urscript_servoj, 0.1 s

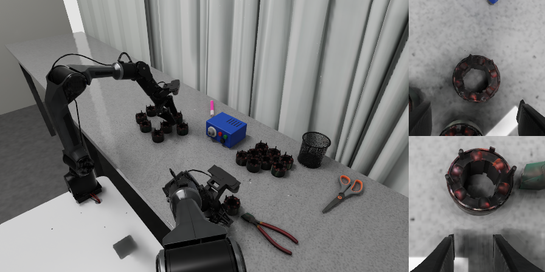R joints 58 72 -38 -34 48 74, 209 -151 30, 50 2 -87, 3 -100 0, 28. L joints 9 91 -71 -30 58 65, 373 270 82, 35 -35 -87, -70 -71 0, 61. Camera -119 -447 626, 54 59 -60, 74 -68 1
servoj([1.0196, 1.2590, -0.6702, -0.5852, 0.8376, 1.2972]) # right
rq_move(183) # right
servoj([0.1583, 1.5910, -1.2404, -0.5262, 1.0208, 1.1333]) # left
rq_move(98) # left

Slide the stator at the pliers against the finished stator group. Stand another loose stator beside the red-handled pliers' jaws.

servoj([1.0148, 1.2668, -0.6724, -0.5853, 0.8369, 1.2963]) # right
rq_move(184) # right
servoj([0.1560, 1.5923, -1.2390, -0.5268, 1.0191, 1.1334]) # left
rq_move(97) # left
